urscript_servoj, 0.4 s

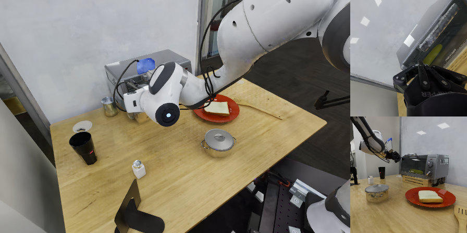R joints 9 29 -7 -102 -117 141 6, 800 -53 217, 80 -54 -27, -54 -44 -72, 0. Camera 324 431 615, 39 -65 -65, -86 -51 0
servoj([0.1594, 0.5058, -0.1231, -1.7836, -2.0499, 2.4608, 0.0974])
rq_move(255)

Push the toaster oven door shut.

servoj([0.1515, 0.5425, -0.1306, -1.7277, -2.0804, 2.4676, 0.0736])
